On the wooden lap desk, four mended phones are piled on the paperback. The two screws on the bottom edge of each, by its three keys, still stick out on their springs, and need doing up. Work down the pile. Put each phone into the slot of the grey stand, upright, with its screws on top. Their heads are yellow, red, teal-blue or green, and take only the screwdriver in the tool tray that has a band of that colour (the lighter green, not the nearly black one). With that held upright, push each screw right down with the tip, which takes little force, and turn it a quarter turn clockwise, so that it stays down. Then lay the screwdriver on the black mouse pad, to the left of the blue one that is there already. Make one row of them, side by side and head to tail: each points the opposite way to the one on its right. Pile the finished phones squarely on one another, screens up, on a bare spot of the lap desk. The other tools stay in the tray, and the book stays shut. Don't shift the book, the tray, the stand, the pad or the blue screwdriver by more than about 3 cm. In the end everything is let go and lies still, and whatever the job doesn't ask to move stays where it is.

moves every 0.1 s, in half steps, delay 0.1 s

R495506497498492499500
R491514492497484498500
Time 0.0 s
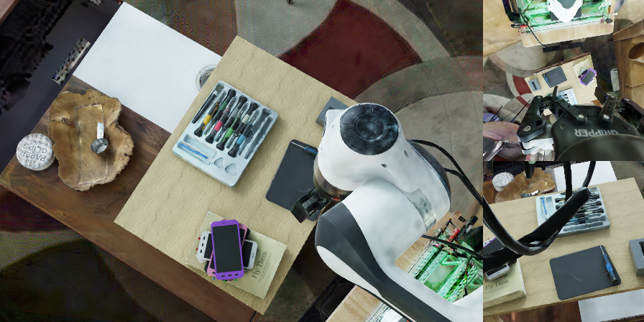C577 R538747291501600493421496439088e616667206

R483526486494470494500
R474538481494458491500
R470544481492450490500
R466548483493446488500
R468548487494444487500
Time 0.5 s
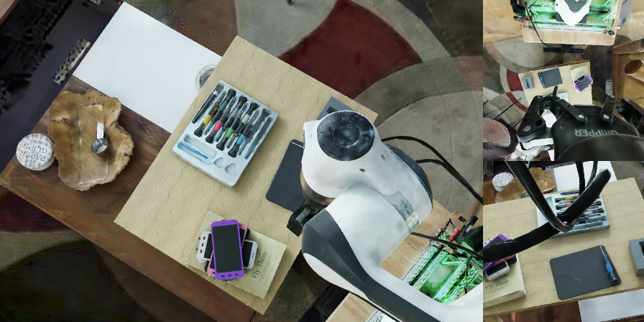C577 R534752287505599490435496424088e614666209

R467548488497444486500
R466548490497444486500
R466546490497444486500
R465544492497442486500
R465544492500442486500
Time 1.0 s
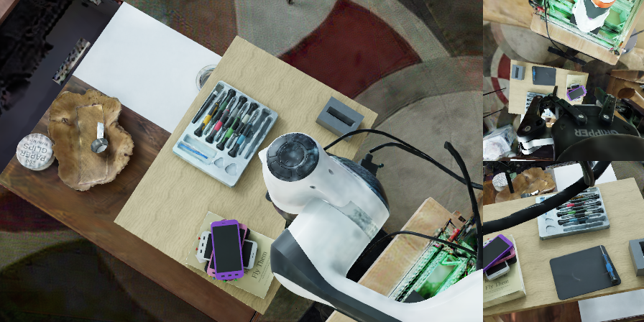C577 R529762282517598490465496407088e608663217

R464542493500444486500
R462542492501444487500
R461542494502444485500
R461542494502442485500
R459542493504442486500
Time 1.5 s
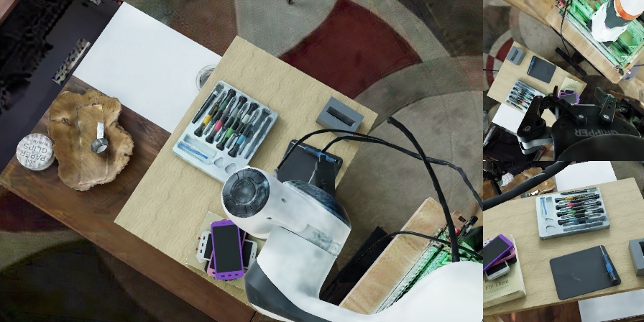C577 R524771278528596497499497400088e601662223

R459542493504444486500
R459544493504444486500
R459544493504444486500
R459546493506444487500
R459546490508444488500
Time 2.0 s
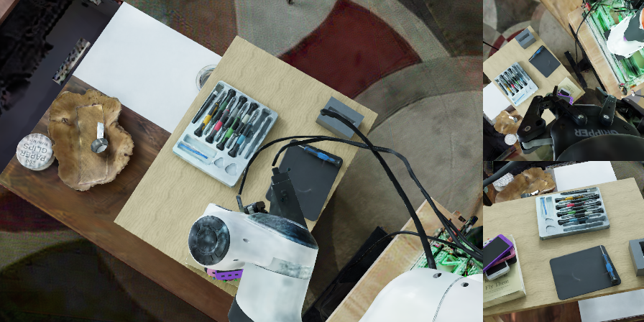C577 R518780275535593510533498406088e593661226

R460546489508444488500
R461548487508444488500
R463550488508444491500
R463550488508444491500
R464550486510444492500
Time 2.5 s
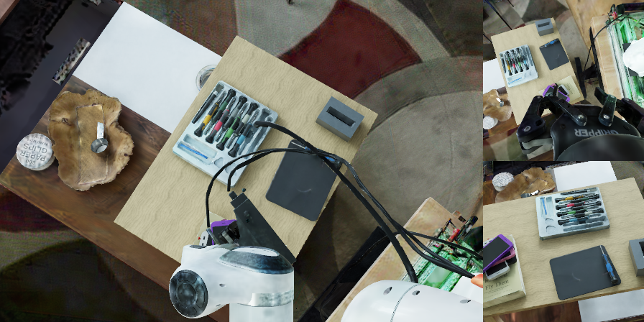C577 R511789272535590527563499422088e584661229

R465550485510444492500
R465550485510444492500
R463550483510444492500
R463552483512444493500
R461552482512444493500
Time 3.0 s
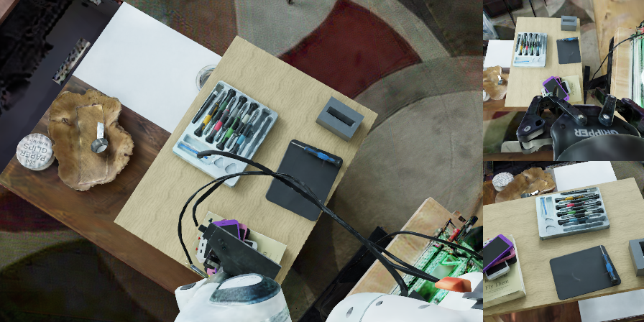C577 R505798269527585544586499449088e577663230

R461554482512444496500
R461554482511446498500
R462556481512448500500
R467554481512454500500
R473544483509464501500
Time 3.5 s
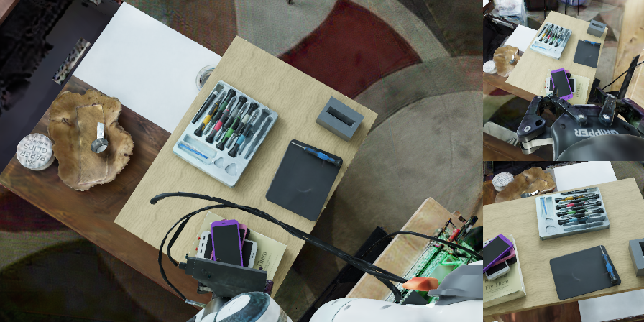C577 R499807266511580558599499483088e570665232

R476538485506472502500
R477530488505476503500
R478526490505480503500
R480524490504482505500
R484518492502488504500
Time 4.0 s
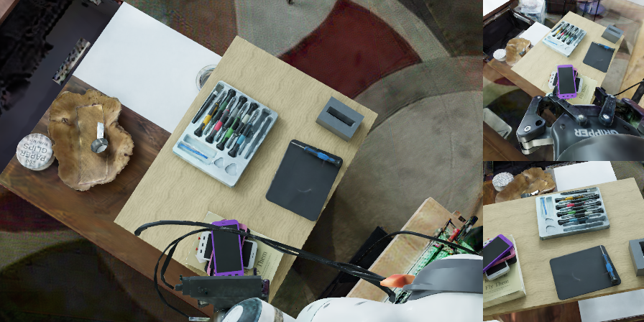C577 R496814264500578563600498502088e564667233

R485518493502490504500
R486516496501492503500
R484518495501492506500
R483518496500492504500
R485514498500496504500
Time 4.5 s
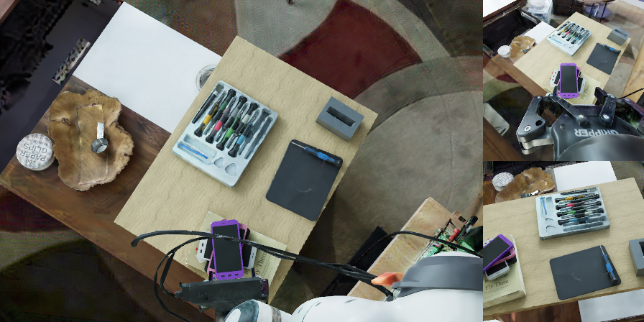C577 R495816264496577564600498508088e561668234

R488508497
R487504499
R486502500
R486502500
R488502500
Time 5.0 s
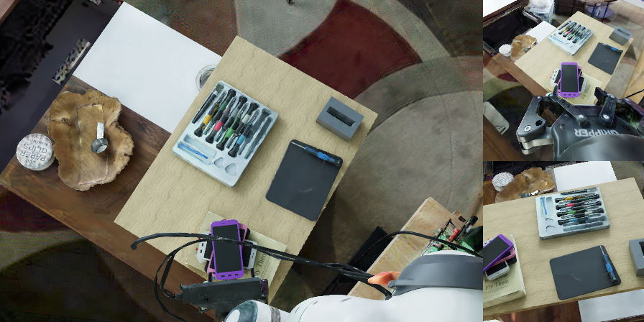C577 R494817263495577564600499509088e560668235

R493504500
R496502500
hold
hold
hold
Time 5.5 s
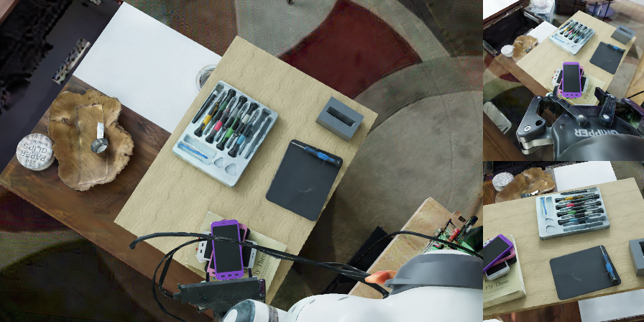C577 R493818263494577564600500509088e559669235

hold
R501516510
R501530517
R499552531
R496564536
R495566537
R494552527
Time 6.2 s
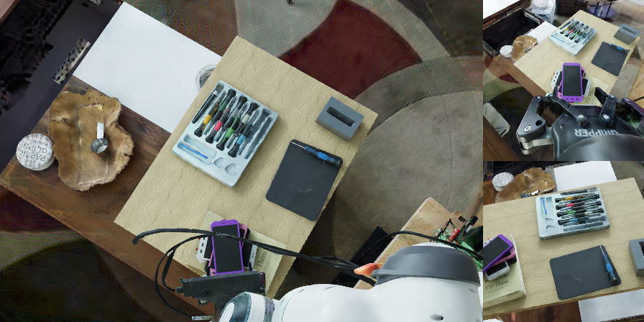C577 R493824268493576565599500510088e554671238

R494544520
R493538515
R494532513499500502500
R497530512
R497524512
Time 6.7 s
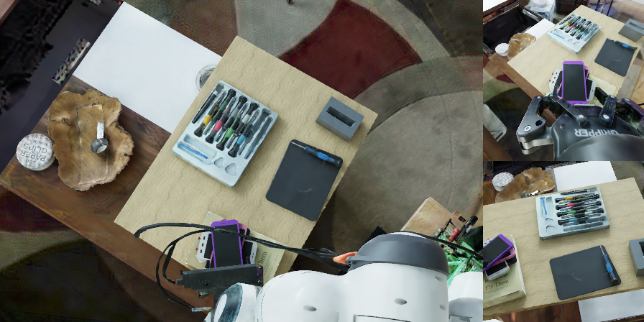C577 R493831271493576565599500510088e547676241

R499522509
R497520508
R498518506
R500516504
R500514504
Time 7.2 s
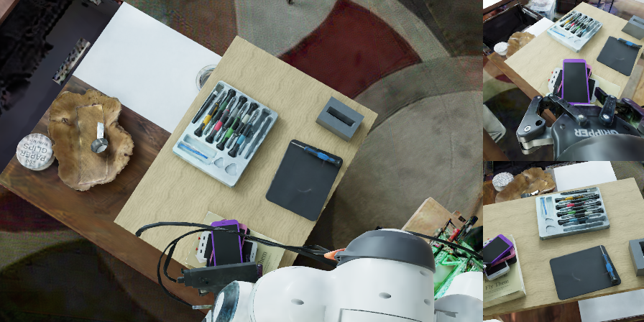C577 R492835272493576565599500510088e544679242

R500510504
R500506504
R500502504
hold
hold
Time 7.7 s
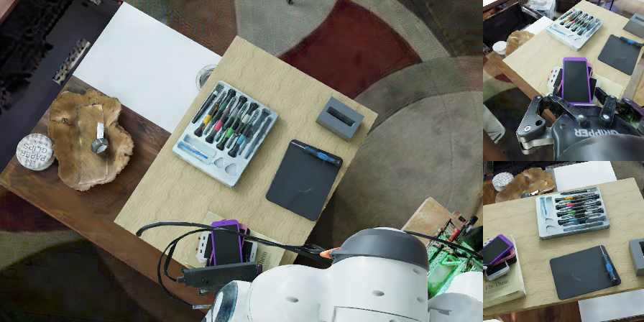C577 R492837272493576564599500510088e543680243

hold
hold
hold
R499500494
R499500494
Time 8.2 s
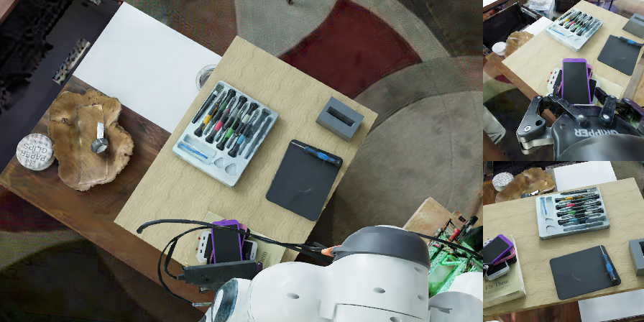C577 R492837273493576564600501510088e543680244

hold
hold
hold
hold
R502500501501500498460
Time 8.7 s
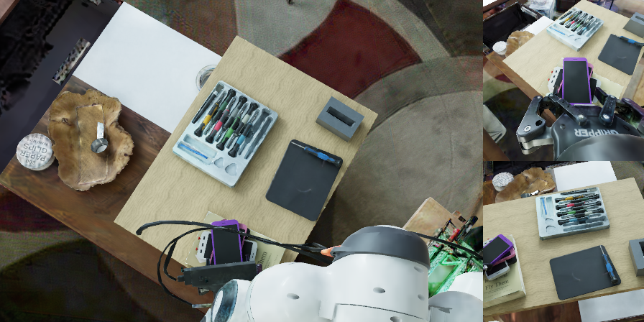C577 R492837272493576564600501510088e543680244

R502500501501500498460
R502500501501500498460
R502500501501500498460
R502500501501500498460
R502500501501500498460
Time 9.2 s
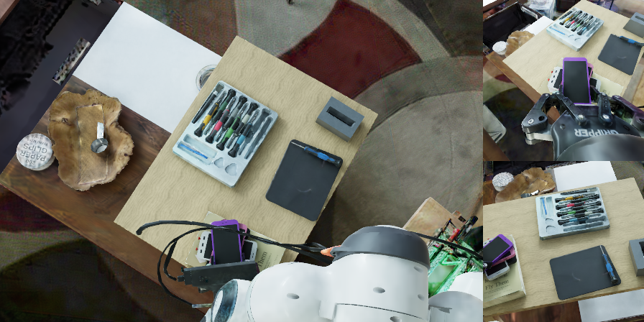C577 R492837272493576564600501510067e543680244

R502500501501500498460
hold
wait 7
R502490504500504500490
R502480508500506500490
R507472523500518500490
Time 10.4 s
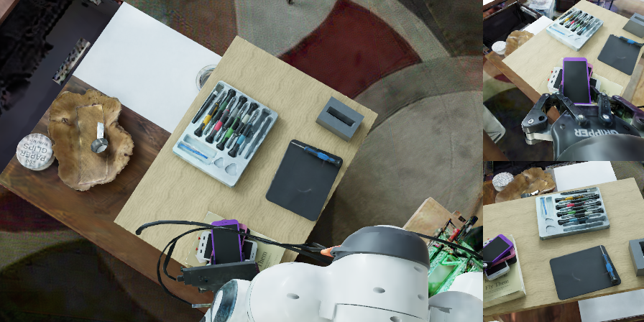C577 R492837273494577564600500509067e543680244

R508466539500530500490
R509460556501542503490
R507458566501546503490
R509458572500548504490
R511458576498550506490
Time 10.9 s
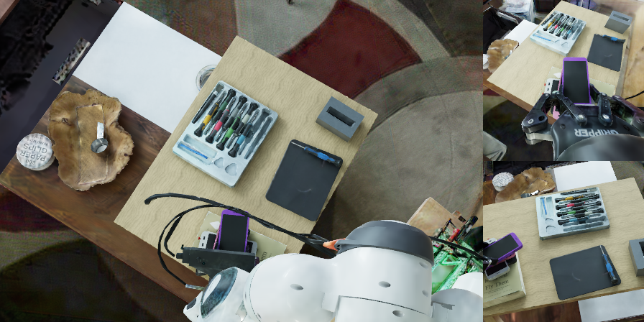C577 R495834279511577563599498486067e544680246

R514460578498550506490
R516460579496550507490
R518460580496550507490
R520460584495550508490
R522458588494550510490
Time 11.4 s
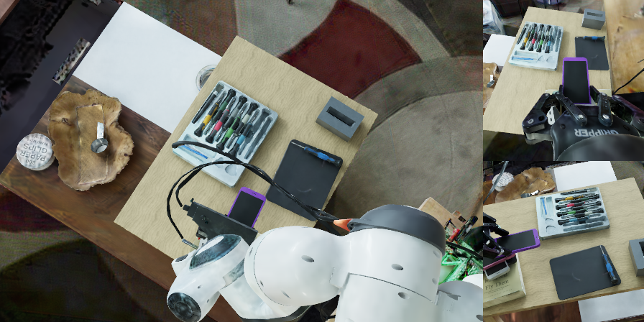C577 R500831293530580552588498453067e546680251

R526458590492550512490
R529456592491548513490
R533456593492546516490
R521462568496532514490
R522464566494530517490
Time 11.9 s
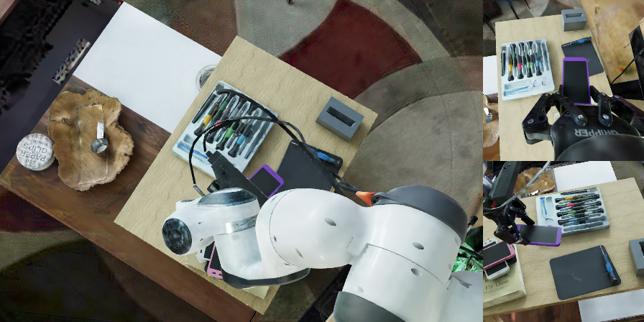C577 R507827308540585535569497428067e551680258

R523464567492530521490
R518466561493526522490
R525464573493524526490
R530464579493524529490
R529464570493522529490
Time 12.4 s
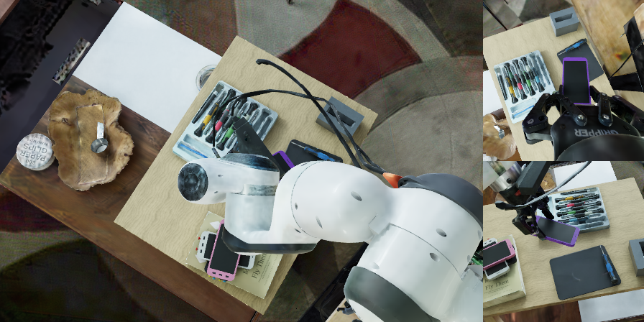C577 R513825319538590520554496416067e556678263

R537464576492518531490
R541462574492516535490
R540464568493514533490
R548462569493512536490
R552462567492508538490
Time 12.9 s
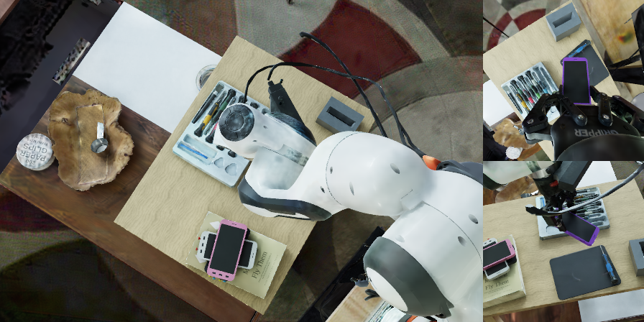C577 R521823332524597507543496410067e565677267

R544462557495504535490
R550462558494500539490
R554462561493498541490
R544464550497496534490
R554466553496492536490
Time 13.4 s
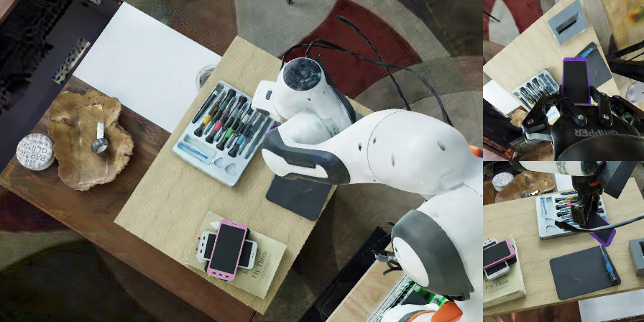C577 R531821342501600495541495409067e575676272

R554466556494488539490
R558468558489484543490
R566470561485482542490
R564476560483478541490
R559482559481474540490
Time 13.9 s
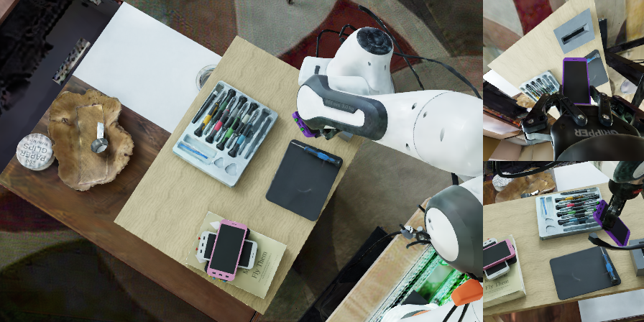C577 R542818349477596485549498413067e587677276

R554486556480472539490
R551490554478470538490
R549492550476470537490
R550496548476468534490
R549500546475468532490
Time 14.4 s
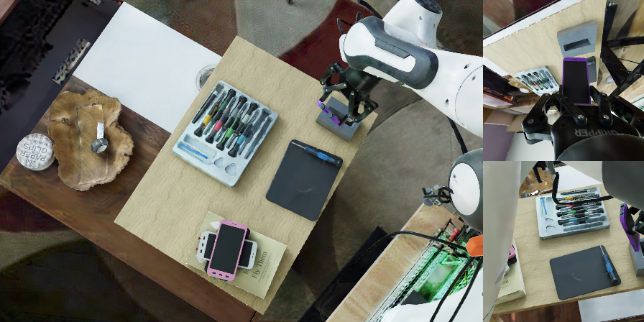C577 R553816355459584464565499424067e598686286

R550504541478470524490
R547508537482474517490
R543510532486476510490
R542508527488478507490
R540506523491480504490
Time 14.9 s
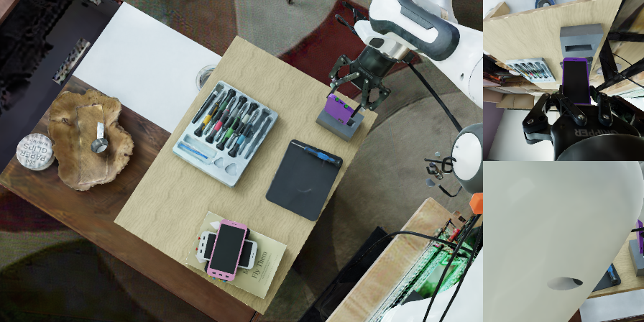C577 R558817358453569446576501435067e605701297

R538504522492484502490
R536508521494486498490
R533510519495488497490
R532512516495488497490e511548519
R526508514496490495490e510536514
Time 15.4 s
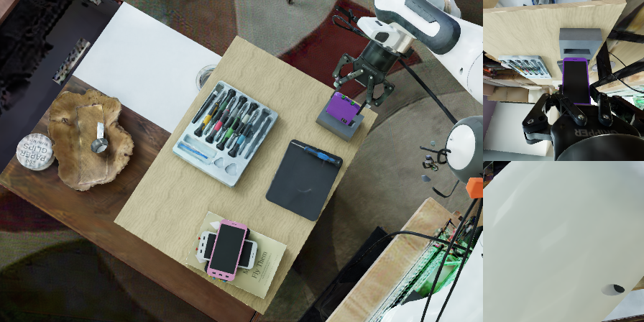C577 R561819359453564438581502441067e606710302

R522504514499494494490
R522498514500496493490
R526494512501498491490
R524492511501498491490
R525492509501498491490
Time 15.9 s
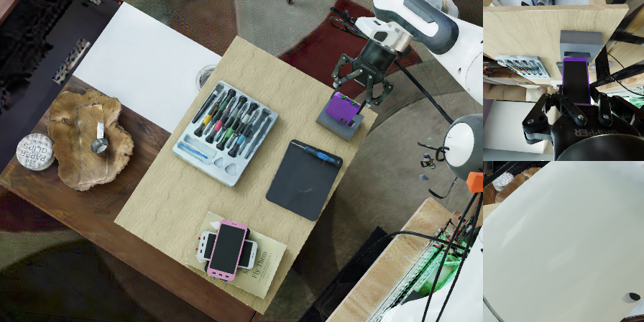C577 R562821360455562436583503444067e607714304

R519492507500500493490
R511494505
R504498500
hold
hold
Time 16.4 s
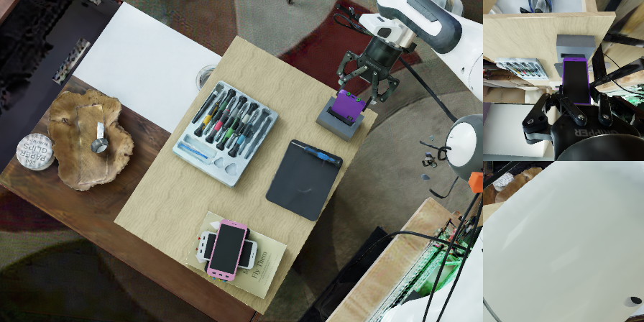C577 R565820361457564436583500444067e607714303

hold
R497504498497500501490
R496504500495500504490
R494506501
R495508504
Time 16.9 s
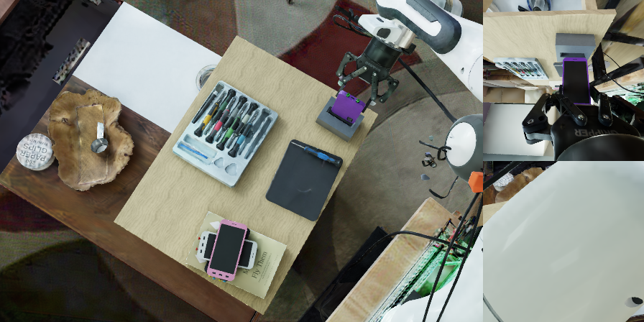C577 R565820360457563435583499444067e608715304

R496508507
R497506505
R497504505
R497504505
R497508505e511512502
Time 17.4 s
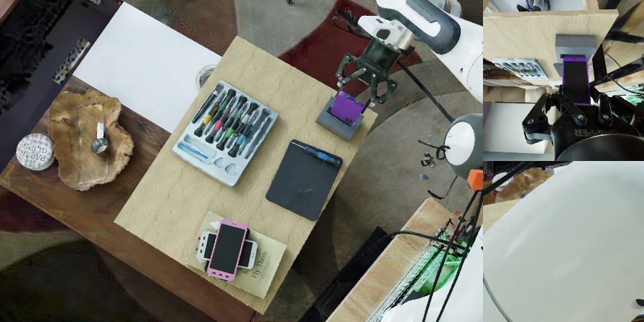C577 R564821360456562435583499444067e608717304

R497512505e512516503
R498520506
R500526507
R499530509
R497532508
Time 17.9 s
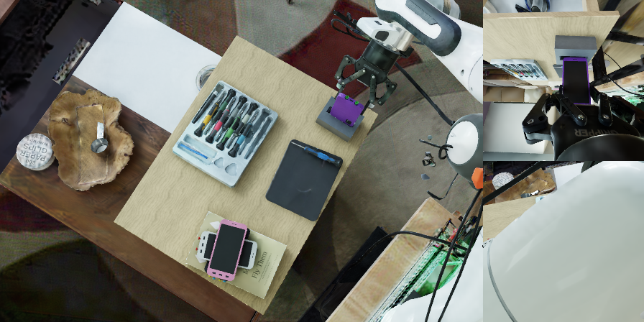C577 R565823360457562434583499444067e609719305

R496530507
R494530506
R494532506
R495532504
R497532505
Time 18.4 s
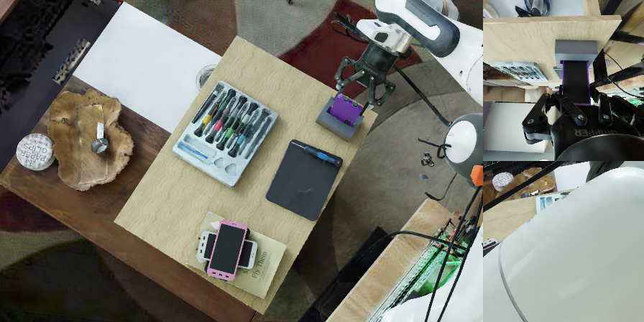C577 R564826360456561434583499444067e609722305

R498530503e511518502
R500526504e509514501
R500520504
R500516504
R500514504
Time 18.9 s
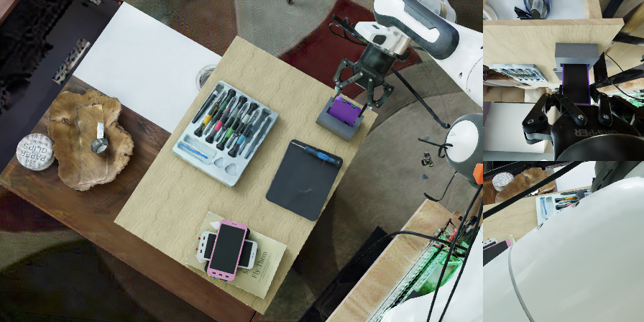C577 R564829360456561434583500444067e610724306

R500512504
R500510504
R500508504
R500504504
R500502504
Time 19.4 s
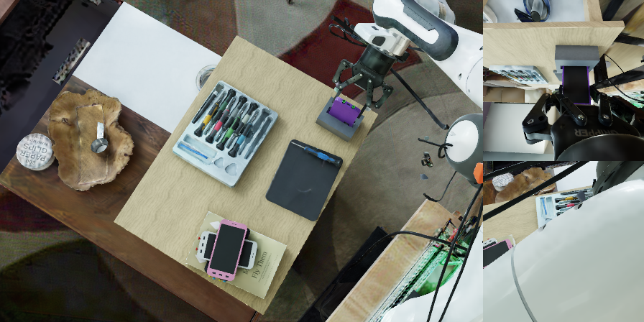C577 R564830360456561434583499444067e610725306

R500500504
R500500504
R500500504
R501500503501500498522
R501500503501500498522
R501500503501500498522
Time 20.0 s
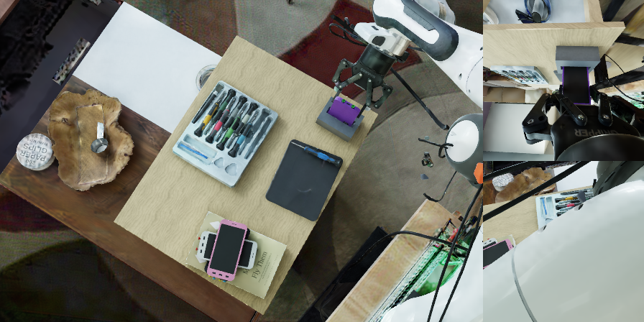C577 R564830361456562435583500444071e610725306

R500496496498500499513
R500494493
R501494491
R501494491
R501494491
R501496491
R500496493
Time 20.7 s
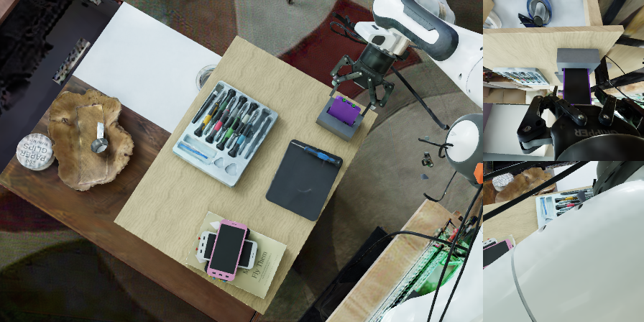C577 R564831362456563436582500443088e610725306

R502496494
R500496496
R509482508
R518470524
R528448542
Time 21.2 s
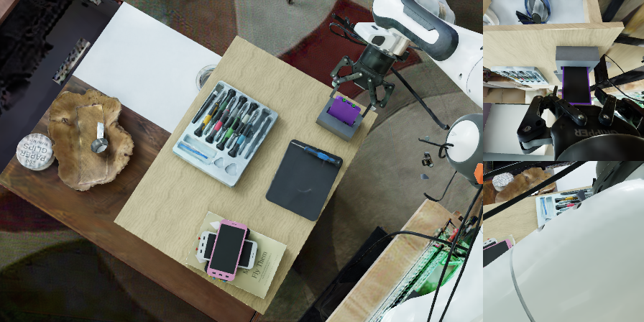C577 R564829361456562435583499444088e610724306

R535434556
R532440554
R526454548
R513480535
R504500524
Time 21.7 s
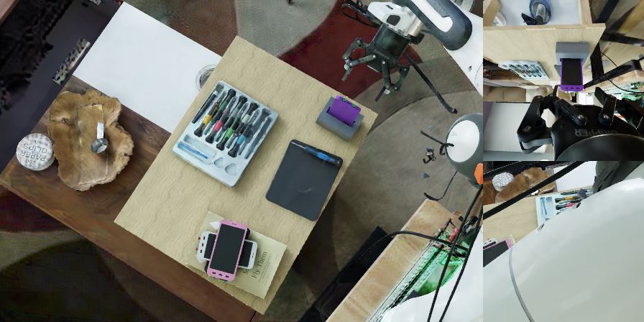C577 R570817367456562435583499444088e610724306

R496512517
R494518513
R496518514
R499516513
R502508515
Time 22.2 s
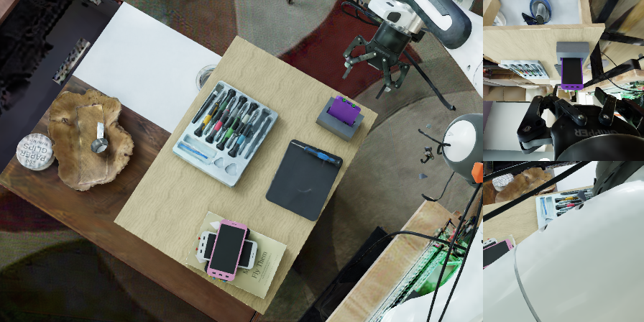C577 R570818368456561434583499444088e610726306

R505498515
R507492512
R506492506
R502494501
hold
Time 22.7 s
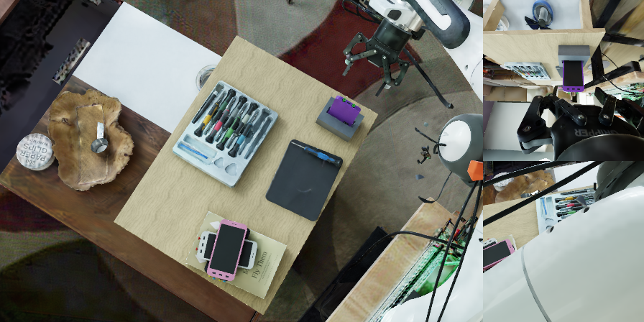C577 R570818370456562435582500443088e609729307

R499500494
R499500494
R500500496
R500500496
R500500496
R500500496
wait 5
R494478501507500497460
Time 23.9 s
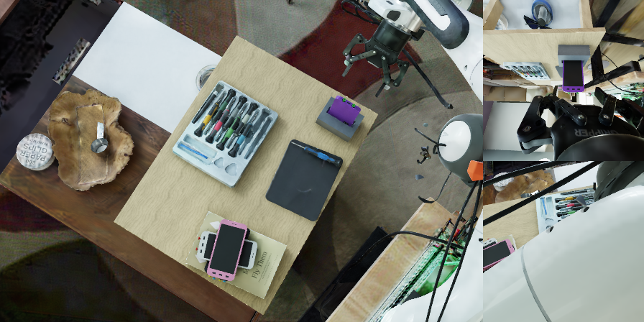C577 R570818370456562435583499444088e609728307

R487460499510500495460
R461452494523500486460
R439450487533500478460
R421462475541500474460
R416472461544498469463
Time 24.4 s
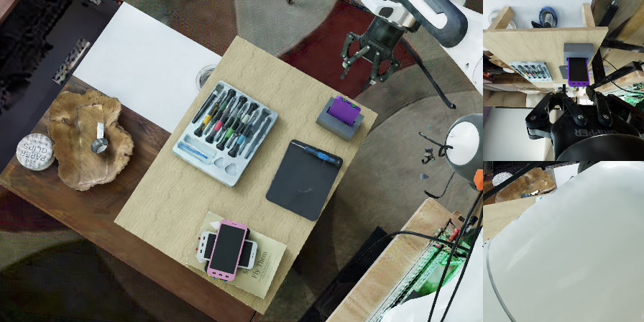C577 R564812371460571442582500443048e607716303

R417488452545498467473
R420500451546498465483
R421508452546500465494
R421510457548500466500
R419512463548500469500
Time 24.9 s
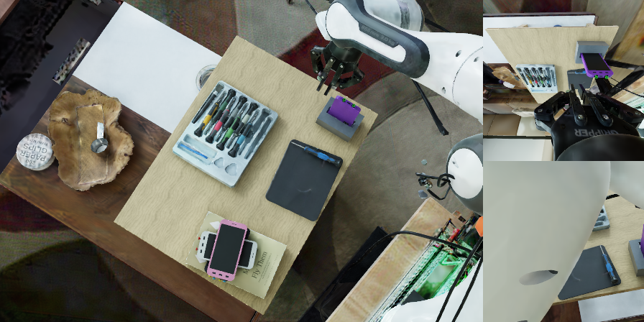C577 R546811366477590464583499445016e598692292

R419512467548500469500
R418514472548500469500
R418516476550500470500
R440508486536500480500
R439510487535502482500
